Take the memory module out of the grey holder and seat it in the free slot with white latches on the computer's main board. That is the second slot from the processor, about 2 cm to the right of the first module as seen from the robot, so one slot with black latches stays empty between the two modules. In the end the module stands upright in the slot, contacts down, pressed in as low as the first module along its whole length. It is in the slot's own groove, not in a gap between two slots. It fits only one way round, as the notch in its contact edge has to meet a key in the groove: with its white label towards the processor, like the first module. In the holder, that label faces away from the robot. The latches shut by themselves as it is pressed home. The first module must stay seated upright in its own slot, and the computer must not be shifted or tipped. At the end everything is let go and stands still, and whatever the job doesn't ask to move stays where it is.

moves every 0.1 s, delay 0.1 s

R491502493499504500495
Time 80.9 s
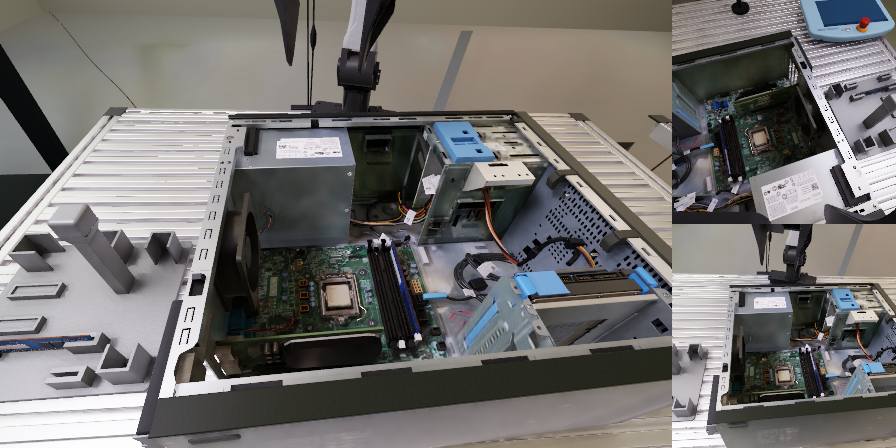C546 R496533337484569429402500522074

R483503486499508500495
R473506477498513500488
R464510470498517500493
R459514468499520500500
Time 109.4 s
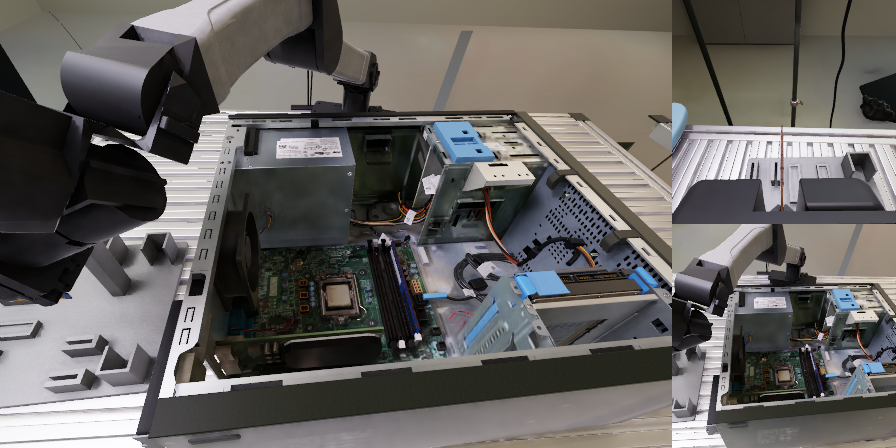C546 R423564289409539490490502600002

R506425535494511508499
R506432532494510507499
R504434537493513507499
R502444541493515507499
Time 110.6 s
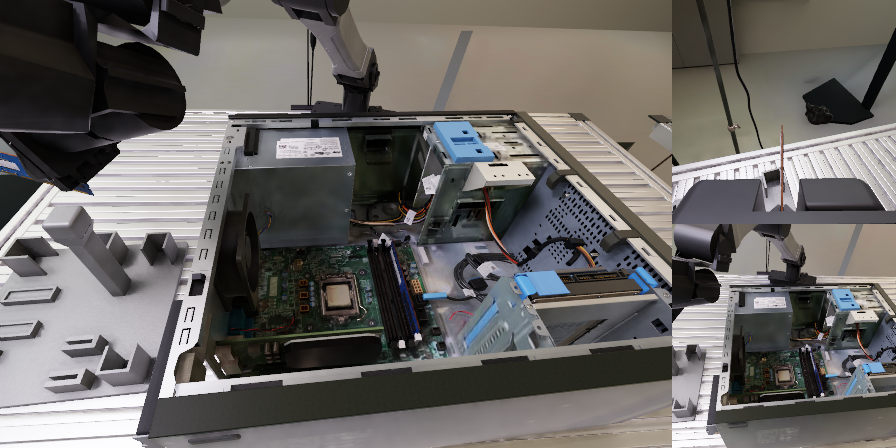C546 R424553316408534521521498598002

R495484552494515503499
R496481542494512503499
R494482541493512504499
R494483542493513504499
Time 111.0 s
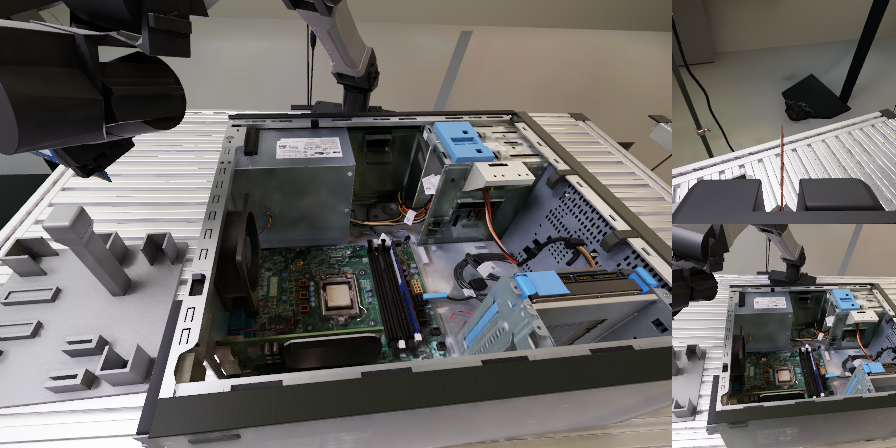C546 R423557327412535532533496594002

R495488547494514503499
R495484538494511504499
R495486539494512504499
R496487540493512504499
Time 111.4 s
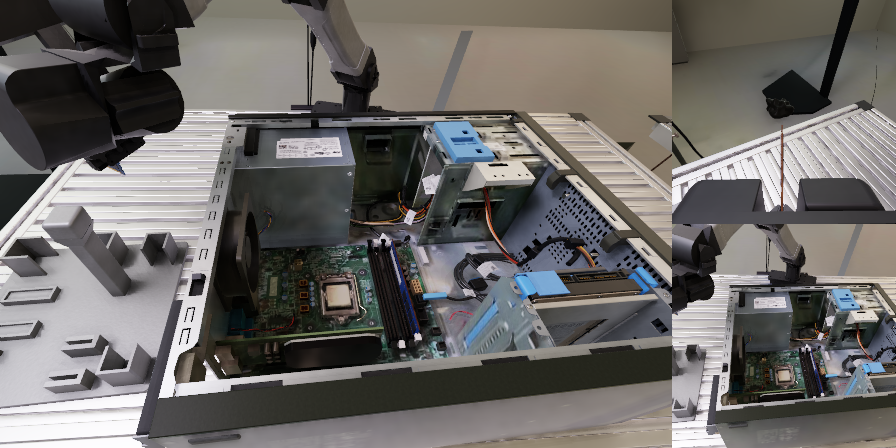C546 R422562338416536542543494590002

R495489544492513504499
R496485536493511504499
R495487535492511504499
R495490535492511504499
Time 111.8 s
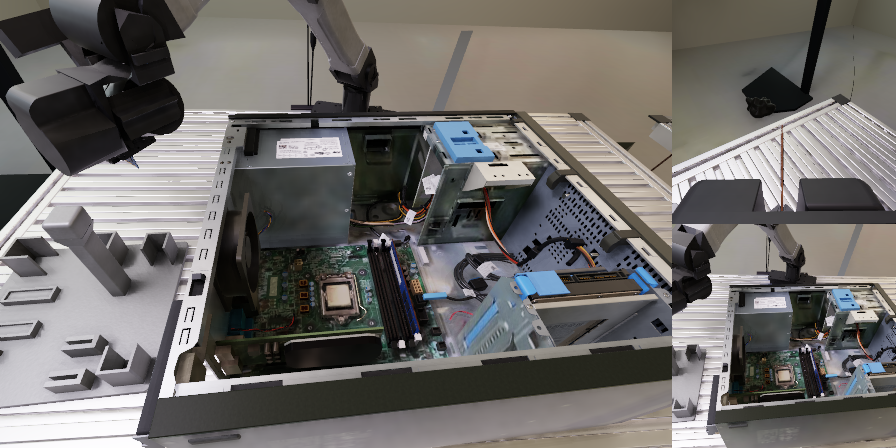C546 R420567350422536552554494584002

R496497541492512503499
R496492532492510503499
R495492531491510503499
R495494530490511503499
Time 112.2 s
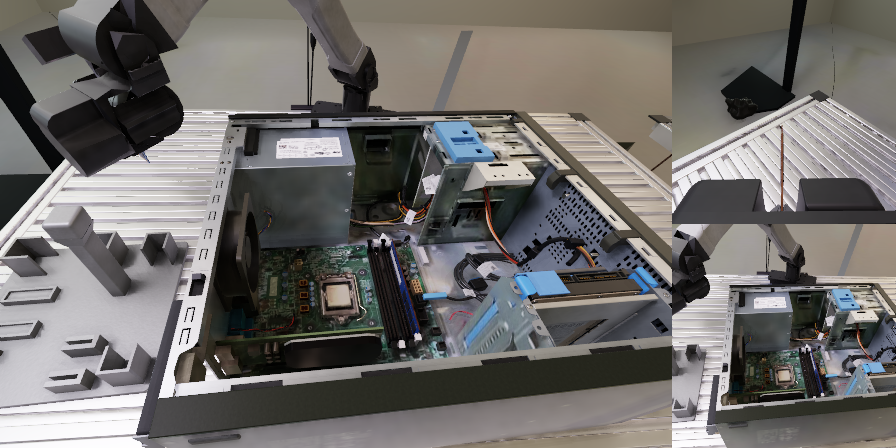C546 R420572361428536559561492579002

R496499535490512502499
R495496527490510503499
R495497527489510504499
R494498526488511505499
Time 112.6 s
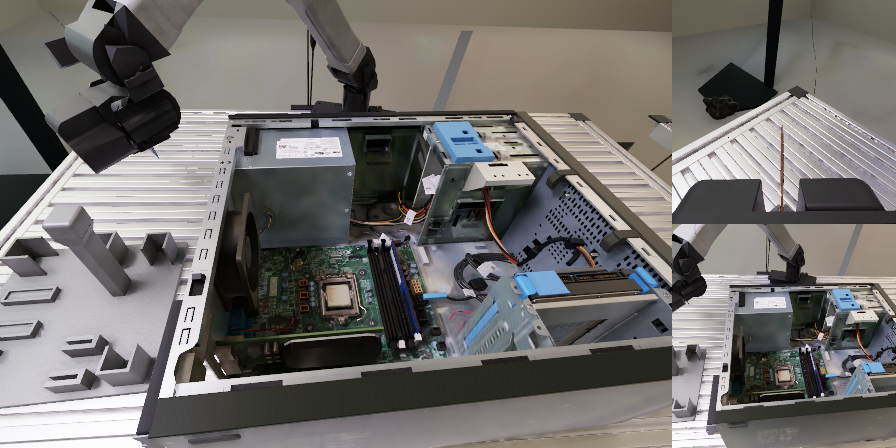C546 R419577372435537567568489572002

R493502530488512505499
R492497523488510506499
R492498521488510506499
R492497516488509507499
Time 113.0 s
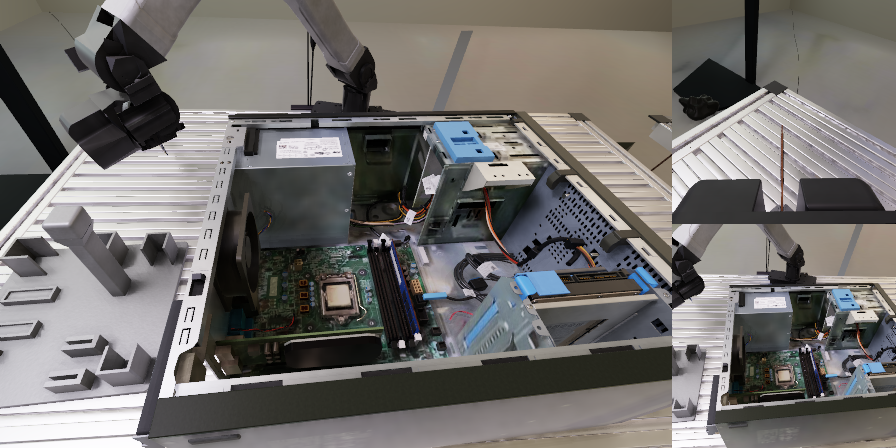C546 R419583382444539573575488565002

R492498515488508507499
R492497514489508507499
R493498509490506507499
R493497502490504507499
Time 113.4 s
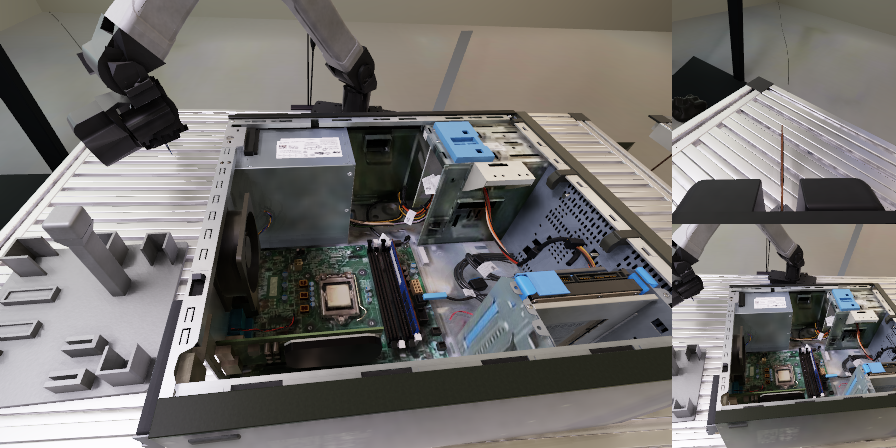C546 R418586388449541576579489560002

R494499499491503507499
R494499498491503506499
R494500499492503506499
R495500500492503505499
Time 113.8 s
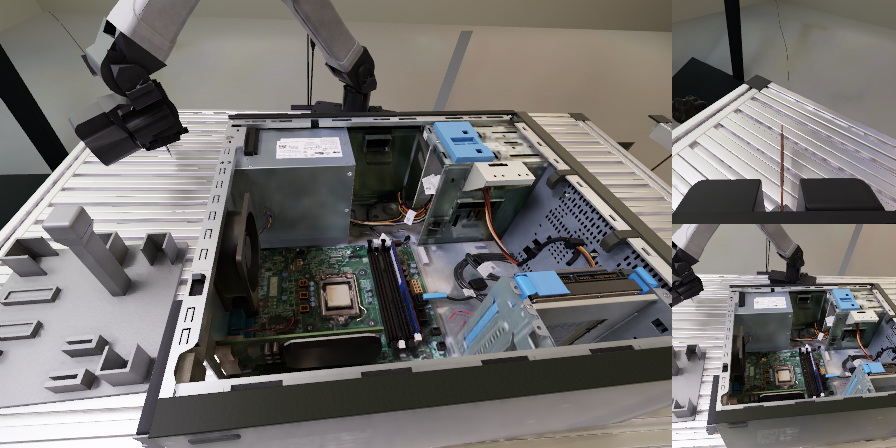C546 R418588389449541575580492559002

R496502501493503505499
R497504500493503504499
R497503500494502504499
R497502500494502504499
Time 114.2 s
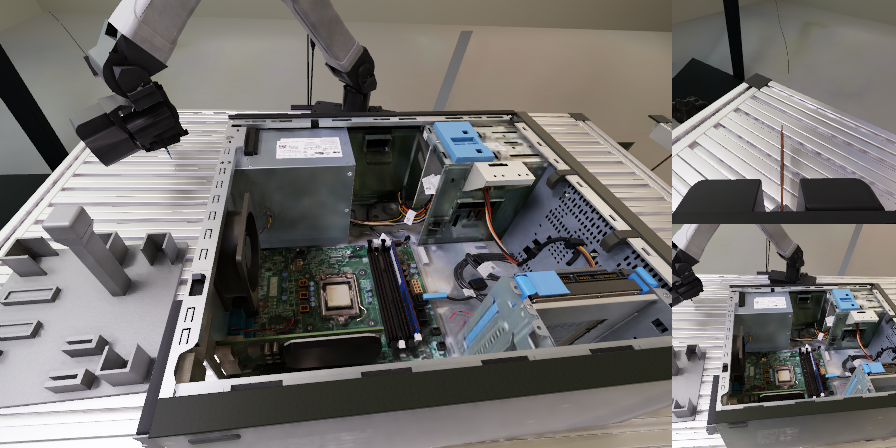C546 R417589389449542575581494559002

R497501500494502504499
R497499500494502504499
R497498500495502503499
R497498500495502503499
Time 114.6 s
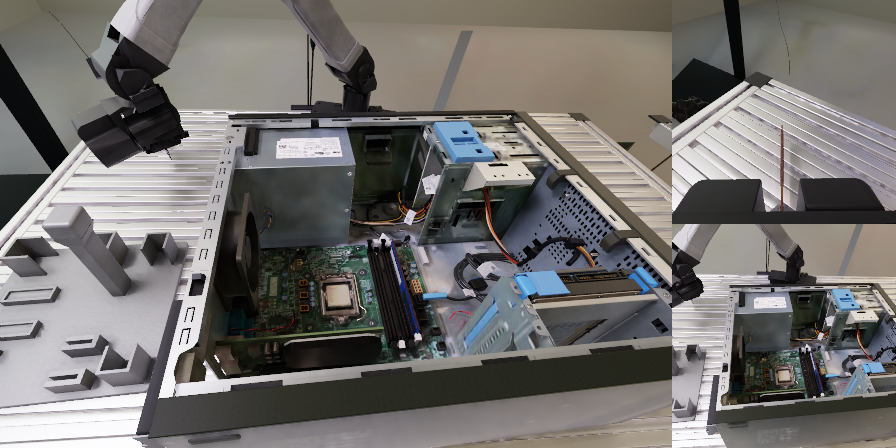C546 R417590389449542575581495559002

R497497500495502503499
R498496499496501503499
R498494498497501503499
R498492497498500503499
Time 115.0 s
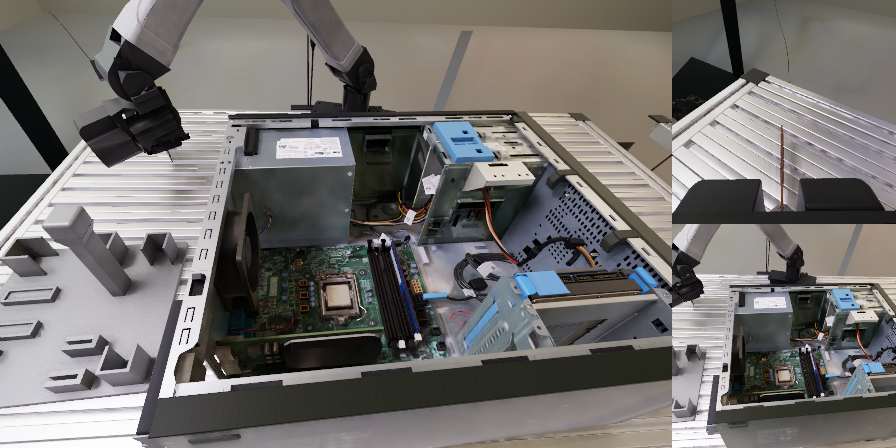C546 R417592389450544575582496557002

R497491497498500502499
R498492498
R498494498
R499497499
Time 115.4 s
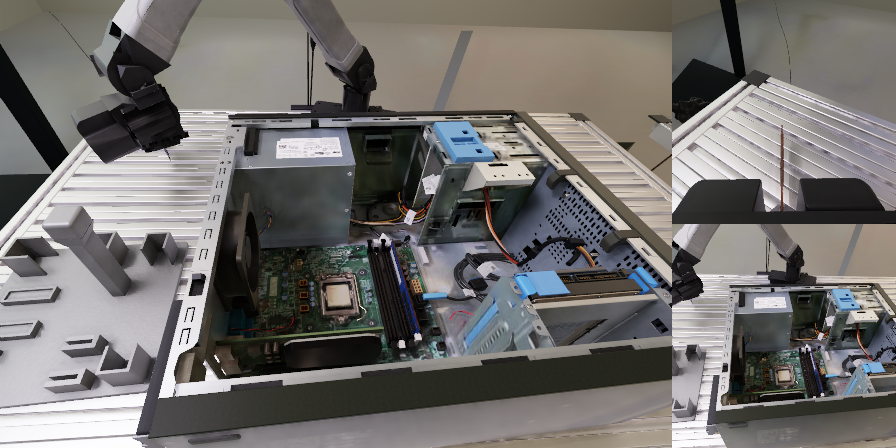C546 R417590389449544574582499557002

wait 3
R500502500
R500504500
R500507499
R500509499
R500511500
R501514500
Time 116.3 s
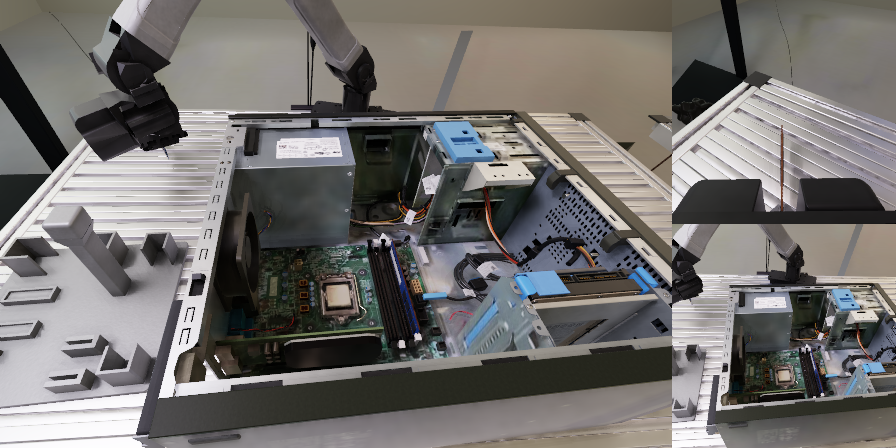C546 R416590389449544574582500557002

R501516501
R503518502
R504518503502500498499
R505518503503500497499
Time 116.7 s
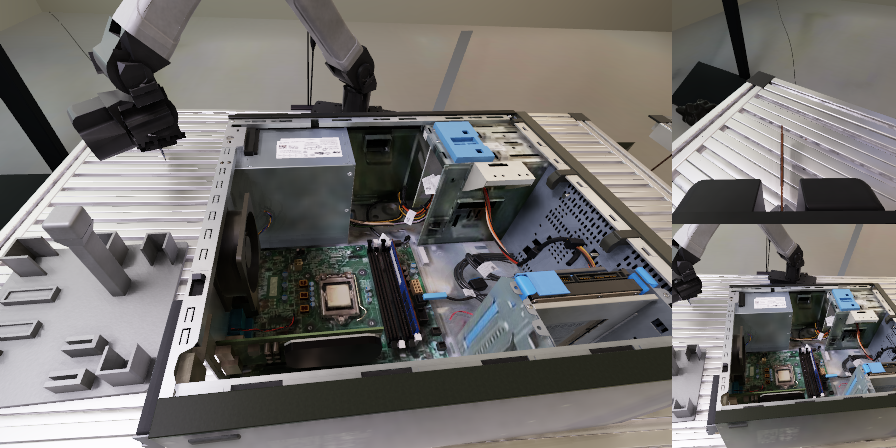C546 R415590388448544573582503557002

R506518504503500496499
R506518505503500496499
R506518505503500496499
R506518505503500496499
R506517505503500496499
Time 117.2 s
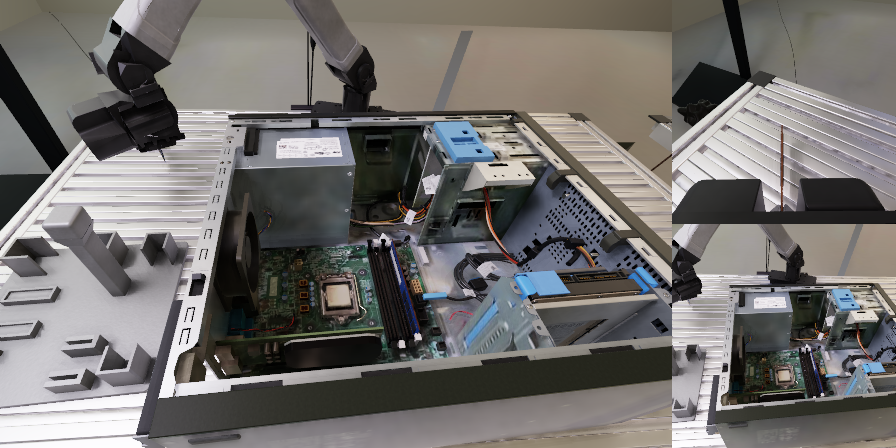C546 R415591388448544573582503557002

R505513504503500497499
R503506502
R501502500
R501502500
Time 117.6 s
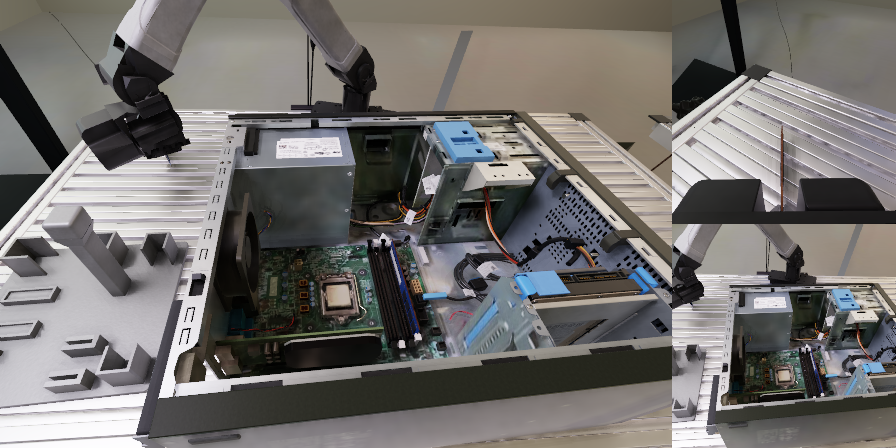C546 R416594389449544574582500557002

R501502500
R501502500
R500500500
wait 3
R500500500500500500522
R500500500500500500523
R500500500500500500519
R499497498
R499497498
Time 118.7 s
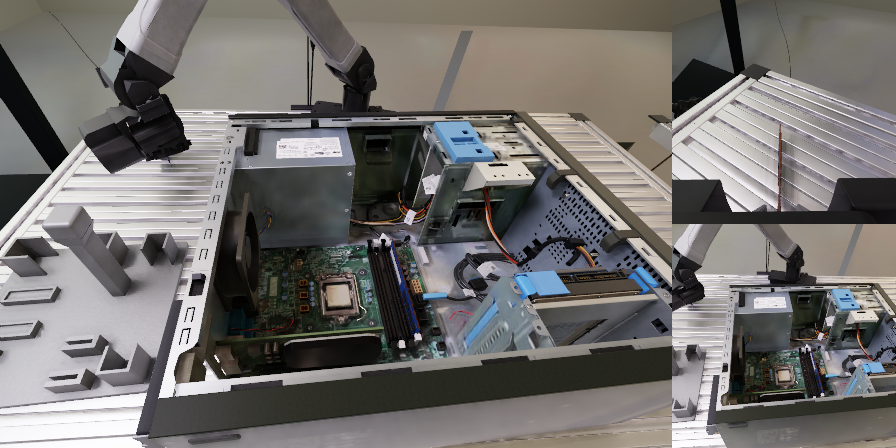C546 R417595389449543574582499557025

R499497498
R499497498
R499497498
R499495498
R499493499
R499485499
R499476499
R498471498492499497500
R497466498485498493500
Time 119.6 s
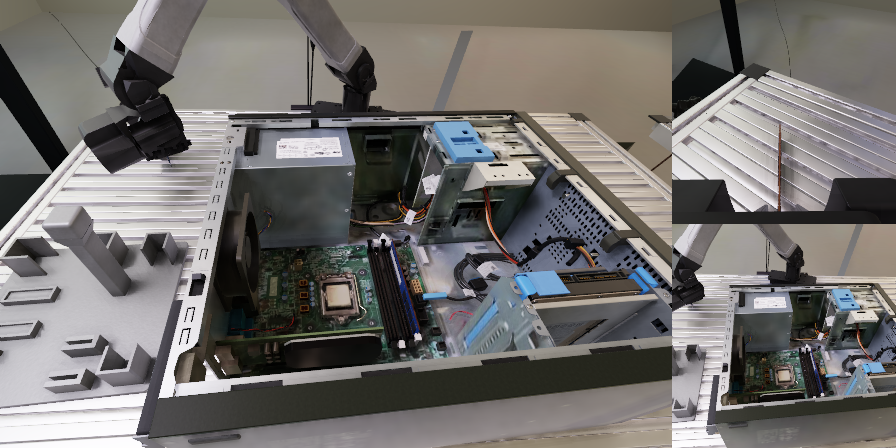C546 R417595389449544574582498557024

R496462499479497490500
R497463501477496488500
R499477500477495487500
R502490497477493485500
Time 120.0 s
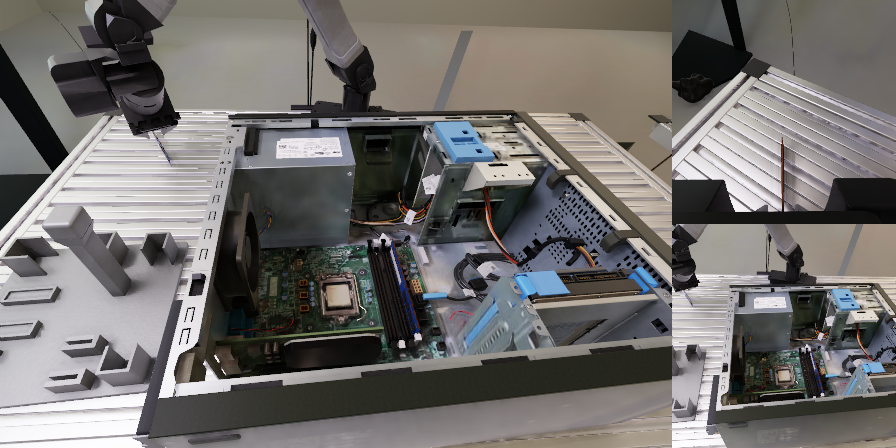C546 R416585389455562564583502556024

R503497494477493485500
R503496494476493486500
R502492493475493487500
R499487492474493489500
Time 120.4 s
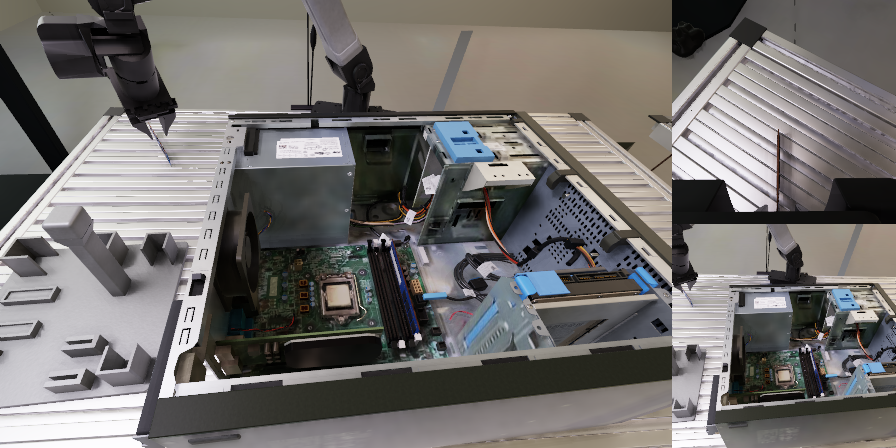C546 R417588390466581547582500558024

R497484491474493490500
R496482490474492491500
R495481490474492491500
R499483491474492490500
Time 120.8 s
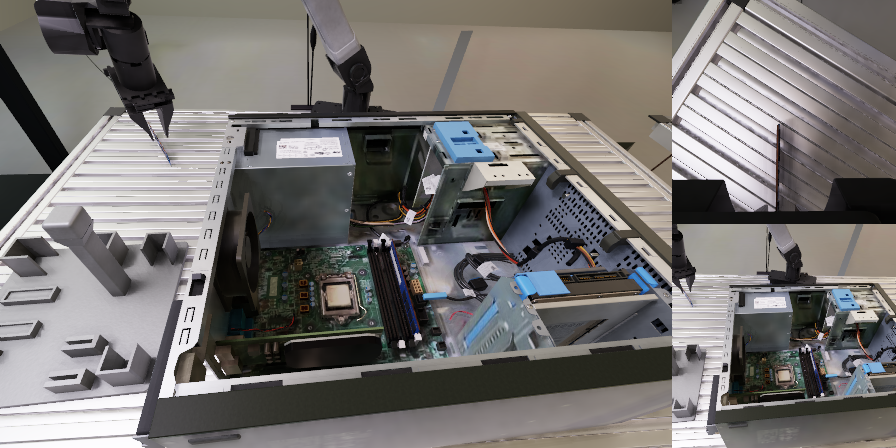C546 R417588390477594525581504559024

R502486493475492488500
R506491494476492486500
R509497495477492484500
R512500495477492482500
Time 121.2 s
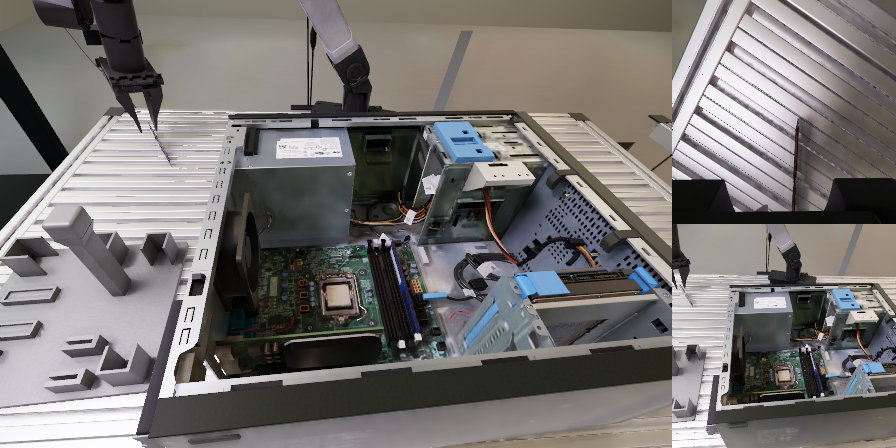C546 R414585388484599499580514559024

R513499496486471489500
R512497497493451498500
R511495498499435506500
R510495499501428510500
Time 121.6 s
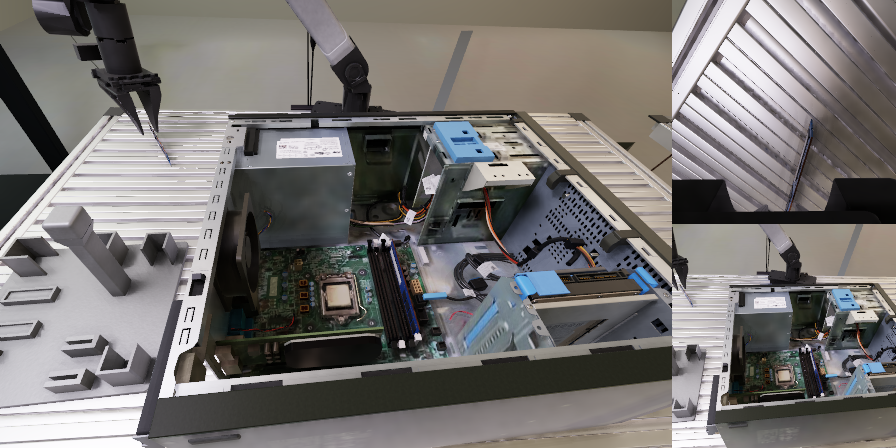C546 R413585388495598482558518579024

R511497500503424511500
R511500502504422511500
R509501505505422512500
R507501507505421512500
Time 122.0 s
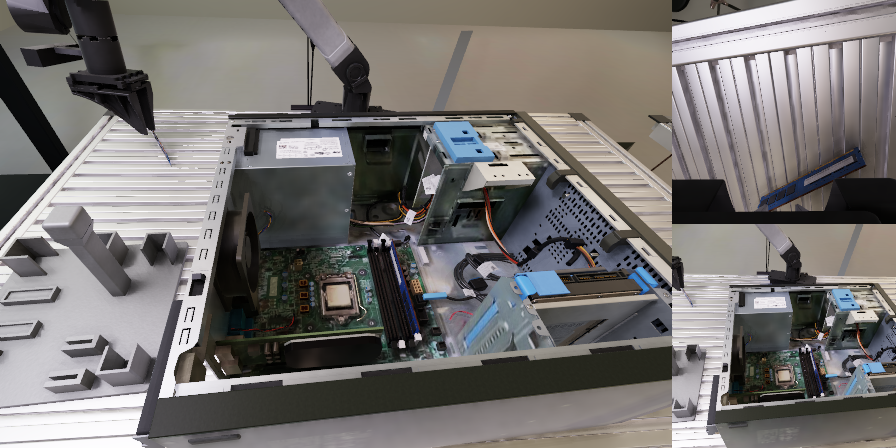C546 R414585386495598480488520597024

R505500507505421513500
R503499507504421514500
R503498507504421514500
R501493506503421516500
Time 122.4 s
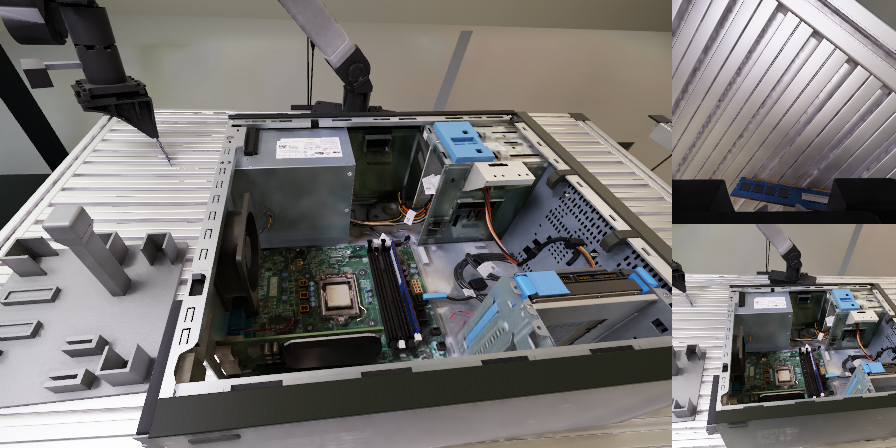C546 R416587387500598480430514570024

R494485503501421519500
R491484500500421521500
R488485499499421522500
R486485498499421522500
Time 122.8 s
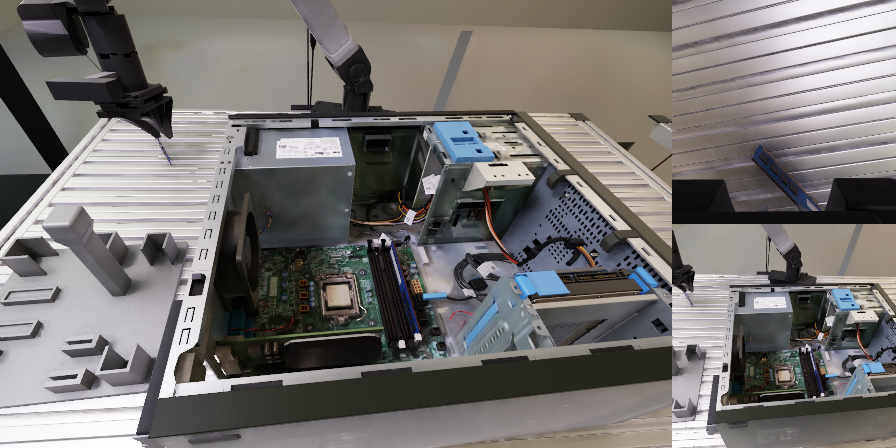C546 R419588388505598481400506504024

R485485496493441514500
R485486494489461505500
R488488494485477496500
R493491498485486489500
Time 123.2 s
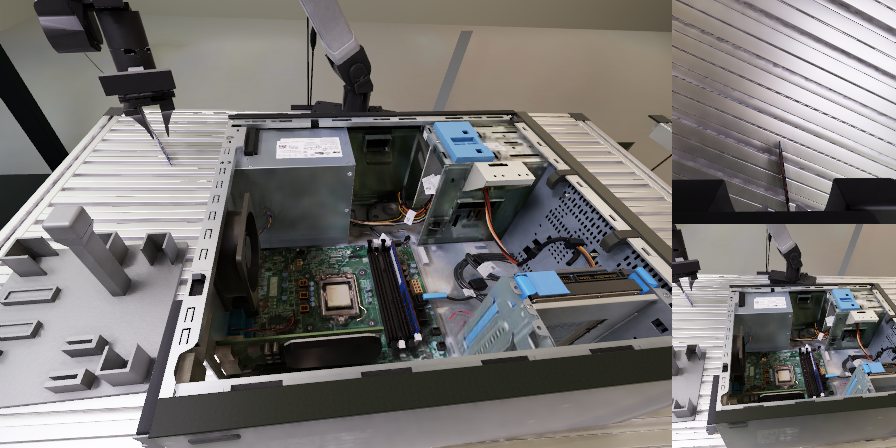C546 R416586385507597476412494452024

R503501501486490483500
R514505501486490479500
R518502500490492483500
R516498500494494489500
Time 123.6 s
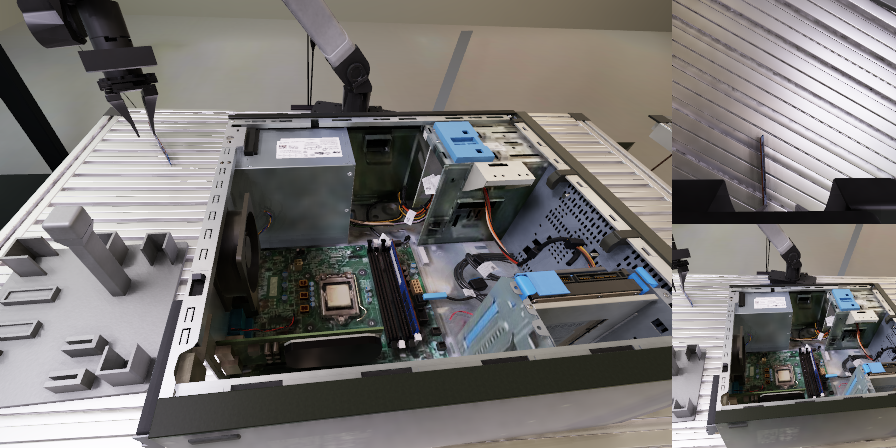C546 R412587385519591463416496446024

R514495500497496494500
R509495500499497497500
R505495501500497498500
R504496501
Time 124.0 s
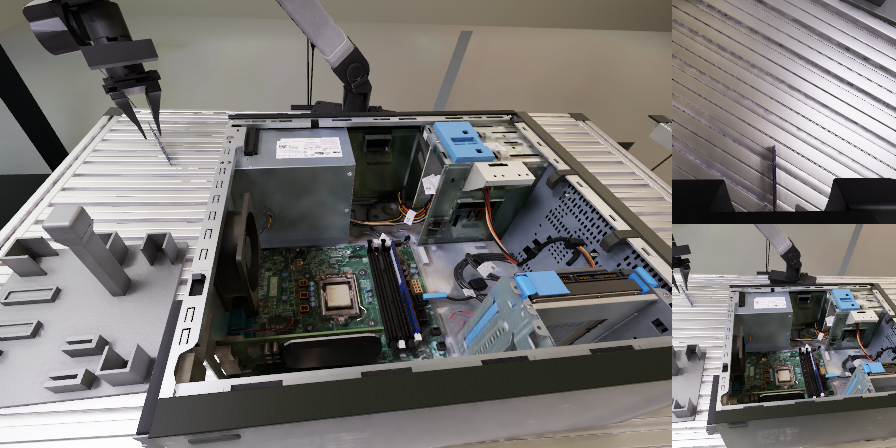C546 R415587385526588460417499444024

R502496501
R501499501
hold
hold
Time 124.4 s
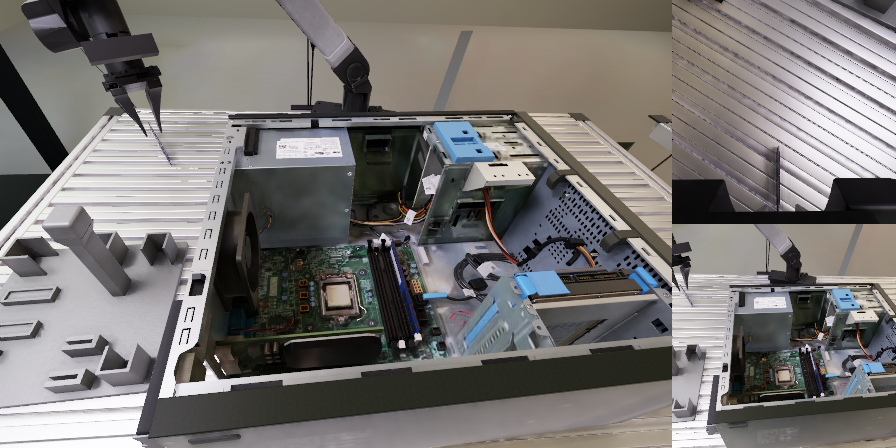C546 R416585385527588460418500443024

hold
hold
hold
hold
